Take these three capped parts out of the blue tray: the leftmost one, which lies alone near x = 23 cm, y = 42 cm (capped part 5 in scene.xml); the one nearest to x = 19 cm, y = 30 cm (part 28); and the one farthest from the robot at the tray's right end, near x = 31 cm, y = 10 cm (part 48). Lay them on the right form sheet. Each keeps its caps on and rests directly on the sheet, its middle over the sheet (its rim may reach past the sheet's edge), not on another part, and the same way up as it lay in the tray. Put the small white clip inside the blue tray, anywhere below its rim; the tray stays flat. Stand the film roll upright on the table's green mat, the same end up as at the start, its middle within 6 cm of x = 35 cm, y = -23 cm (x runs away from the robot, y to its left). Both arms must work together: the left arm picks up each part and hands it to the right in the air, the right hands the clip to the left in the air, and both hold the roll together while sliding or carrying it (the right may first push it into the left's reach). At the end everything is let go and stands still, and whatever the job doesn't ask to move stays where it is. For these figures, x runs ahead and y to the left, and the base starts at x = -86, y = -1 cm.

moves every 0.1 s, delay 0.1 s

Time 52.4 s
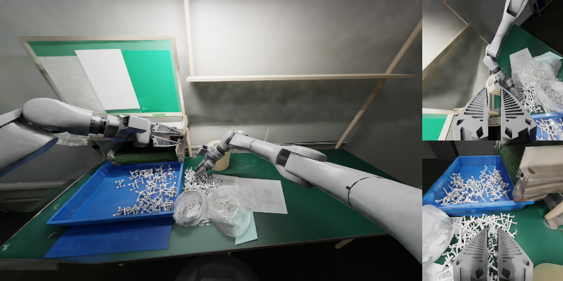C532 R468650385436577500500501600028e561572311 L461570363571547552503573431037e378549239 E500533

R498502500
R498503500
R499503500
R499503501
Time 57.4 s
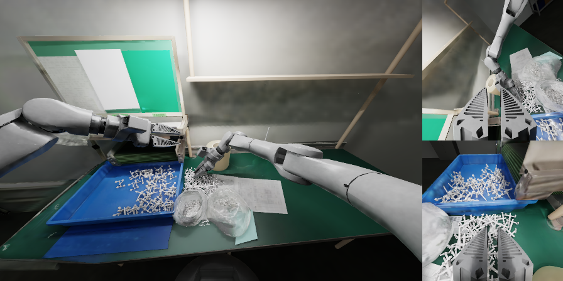C532 R468652385436577499498501600028e560571311 L461570363571547552503573431037e378549239 E500533

hold
hold
hold
R498500499501500497500
R498500499502501493500
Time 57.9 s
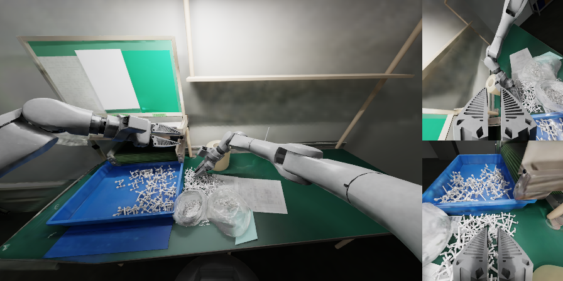C532 R468652385436577499499501600028e560570312 L461570363571547552503573431037e378549239 E500533

R499501499503500490500
R501502500503500490500
R499501499503500490500
R498501499503500491500
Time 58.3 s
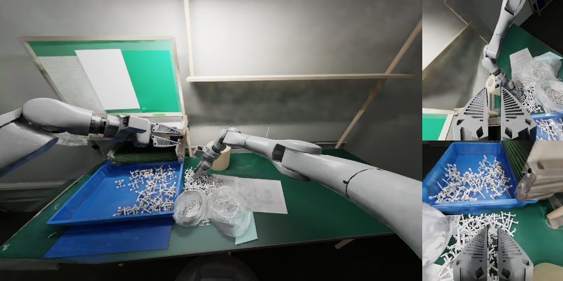C532 R467652385446584502500497600028e558568313 L461570363571547552503573431037e378549239 E500533

R498500499503500491500
R499501499503500490500
R498500499503500490500
R498500500502499493500
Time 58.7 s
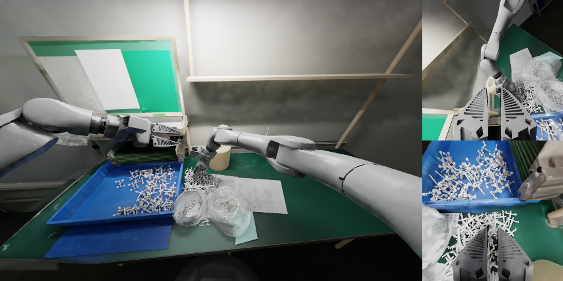C532 R466653384457590506500494600028e554565314 L461570363571547552503573431037e378549239 E500533

R500501502502500495500
R501503501502500495500
R501503500501500495500
R500503501
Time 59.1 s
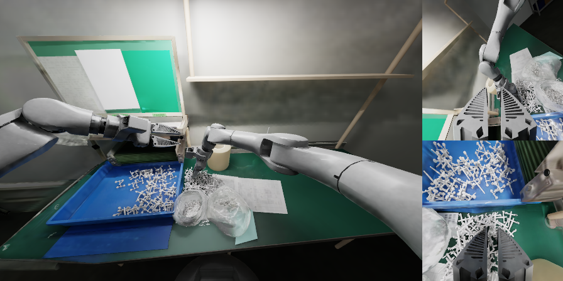C532 R465653384463592508499492600028e549563314 L461570363571547552503573431037e378549239 E500533

R501503501
R502504500
R501505500
R501505500
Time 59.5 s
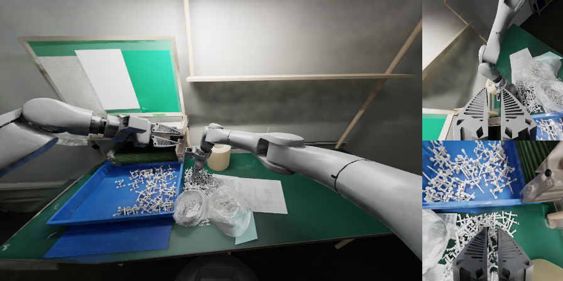C532 R465653385464593508500491600028e547562314 L461570363571547552503573431037e378549239 E500533

R501506499
R502506498
R502507498
R501507499
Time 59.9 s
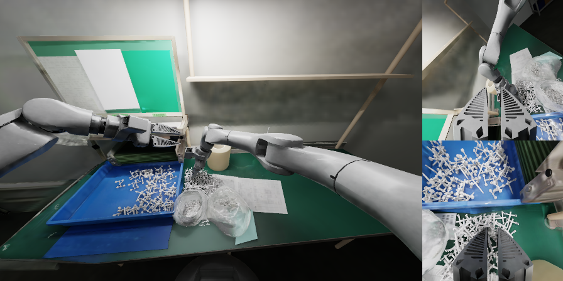C532 R465654385464593508500491600028e546563313 L461570363571547552503573431037e378549239 E500533

R501507499
R501507498
R501507498
R501507498
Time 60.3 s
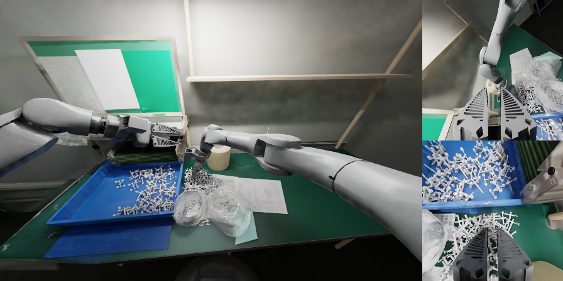C532 R464655385464593508500491600028e545563313 L461570363571547552503573431037e378549239 E500533

R501507498
R502507498
R502507499
R502507499
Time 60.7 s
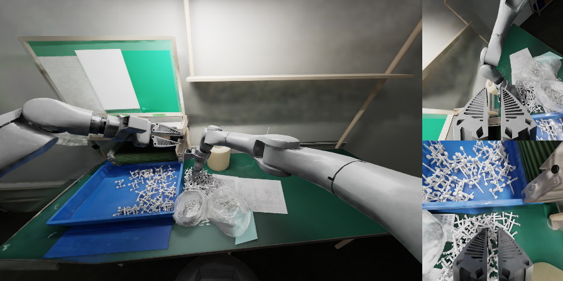C532 R464656385464593508500491600028e544563312 L461570363571547552503573431037e378549239 E500533

R501507498
R501508498
R501508499
R501507498
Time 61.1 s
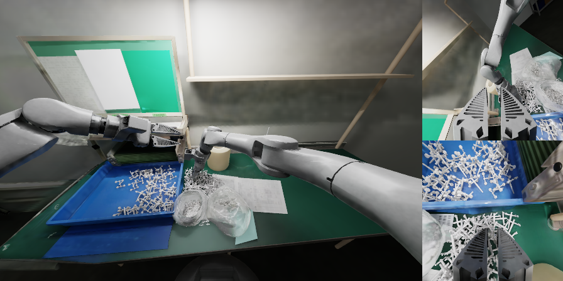C532 R464657385464593508500491600028e543563312 L461570363571547552503573431037e378549239 E500533

R500500500500500500500
R500500500
hold
hold
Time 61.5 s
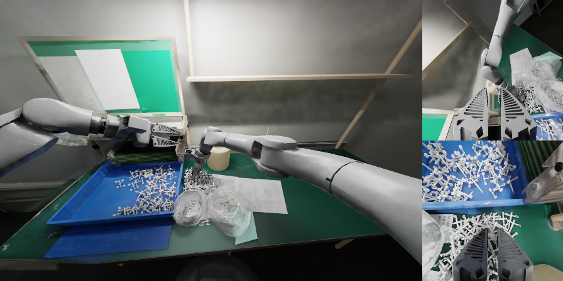C532 R463657386464593508500491600028e542563312 L461570363571547552503573431037e378549239 E500533

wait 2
R501501499
R502501498
R502501498
R503501498
R502501497
R502501497
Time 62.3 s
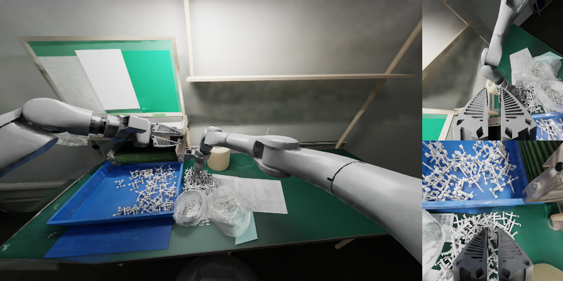C532 R464657385464593508499491600028e544564312 L461570363571547552503573431037e378549239 E500533

R501501498
R501501499
R501502499
R501502499
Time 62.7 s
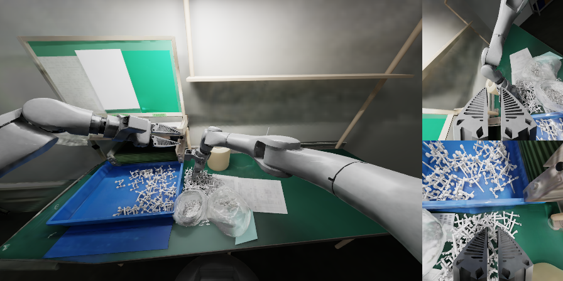C532 R464657385464593508500491600028e545564312 L461570363571547552503573431037e378549239 E500533

R500502499
R499503499
R499503499
R498503500
R498503500
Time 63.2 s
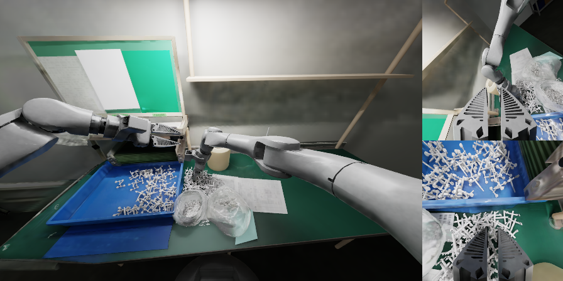C532 R464658385464593508500491600028e544564312 L461570363571547552503573431037e378549239 E500533

R498502500
R499503500
R499503500
R499503499
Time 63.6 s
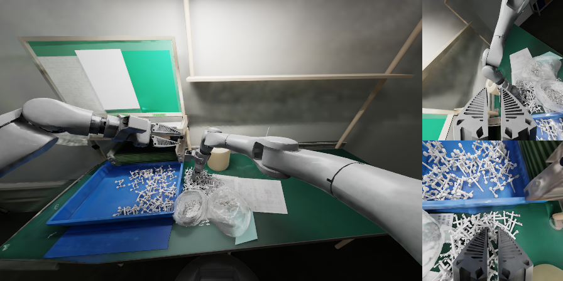C532 R464658385464593508500491600028e543564312 L461570363571547552503573431037e378549239 E500533

R499502499
R499502499
hold
hold
R500500500
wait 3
R500500500500500500495
R500500500500500500495
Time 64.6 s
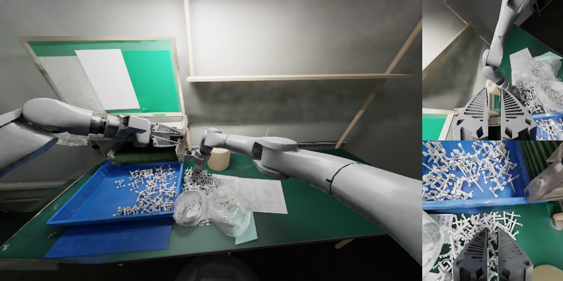C532 R463658385464593508500491600027e543564311 L461570363571547552503573431037e378549239 E500533

R500500500500500500495
R500500500500500500495
R501500500500500500495
R501500500500500500495
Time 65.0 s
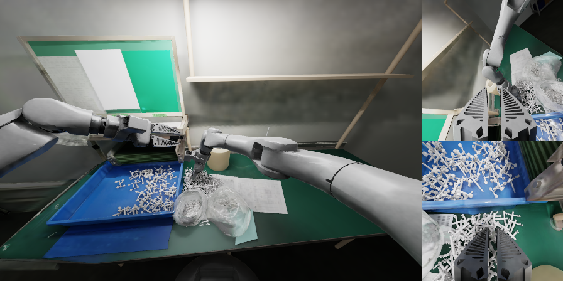C532 R463658385464593508500491600022e543564311 L461570363571547552503573431037e378549239 E500533

R500501500500500500507
hold
hold
hold
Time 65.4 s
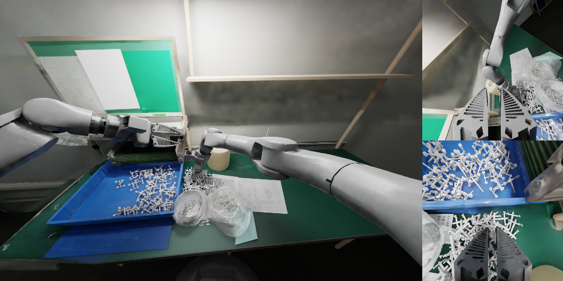C532 R463658385464593508500491600021e543564311 L461570363571547552503573431037e378549239 E500533

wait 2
R501499500
R502497500
R502496500
R503495500
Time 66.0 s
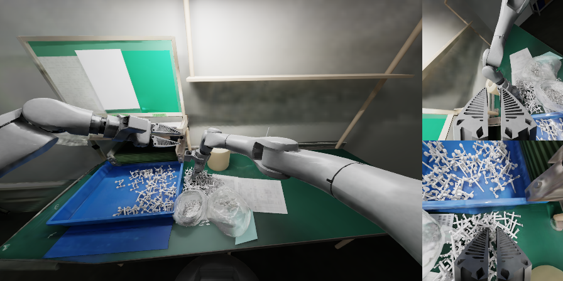C532 R463658384464593508500491600020e543564312 L461570364571547552503573431037e378549239 E500533

R503494501
R502493502500501500507
R501494502
R500496501
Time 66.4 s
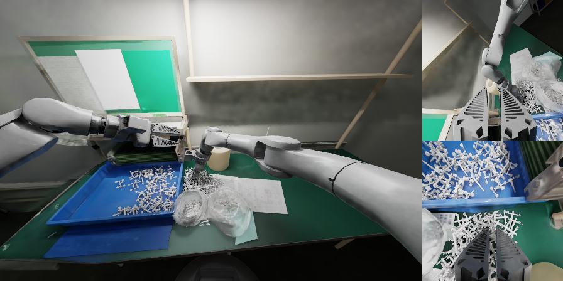C532 R465657384464593508500491600018e545564312 L461570364571547552503573431037e378549239 E500533

R499497501
R499497501
R499497501
R499497501
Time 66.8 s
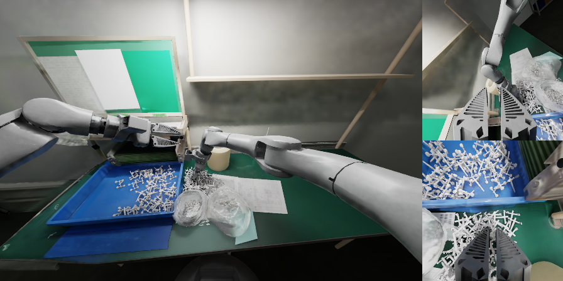C532 R465657384464593508500491600018e545564312 L461570364571547552503573431037e378549239 E500533

hold
hold
hold
hold
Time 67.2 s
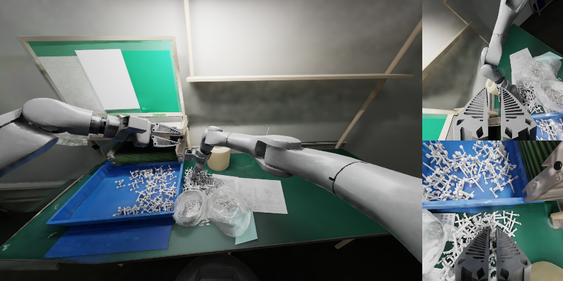C532 R464656385464593508500491600018e545564313 L461570364571547552503573431037e378549239 E500533

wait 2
R501499499
R501498499
R502497500
R502496501
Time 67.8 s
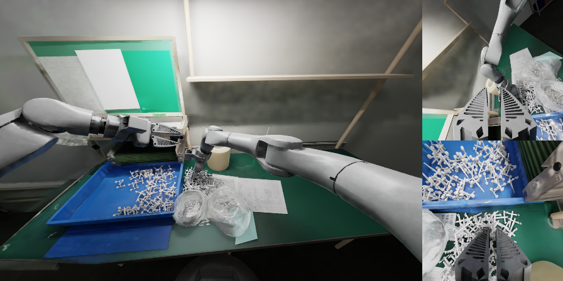C532 R465656384464593508500492600018e546564313 L461570364571547552503573431037e378549239 E500533

R503496501
R503497500
R503497500
R502497500
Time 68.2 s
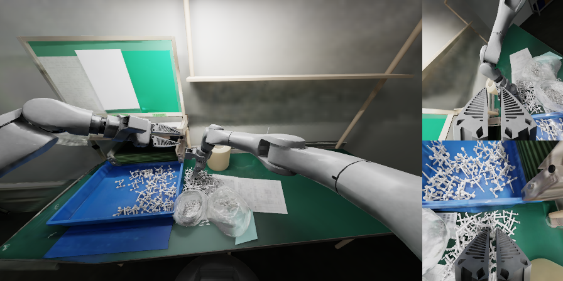C532 R466654384464593508500491600018e548563314 L461570364571547552503573431037e378549239 E500533

R502496500
R502496500
R502498500
hold
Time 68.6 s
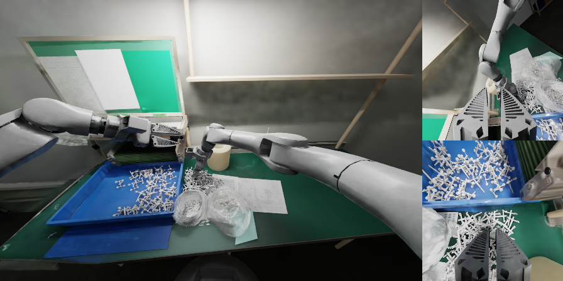C532 R466653384464593508500491600018e549563314 L461570364571547552503573431037e378549239 E500533

hold
hold
hold
R499502501
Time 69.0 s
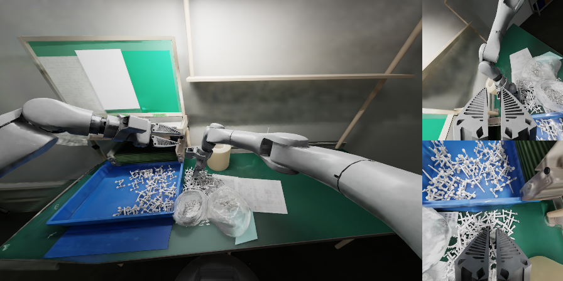C532 R467653384464593508500491600018e550563314 L461570364571547552503573431037e378549239 E500533

R498504501
R497504500
R497504499
R498505499
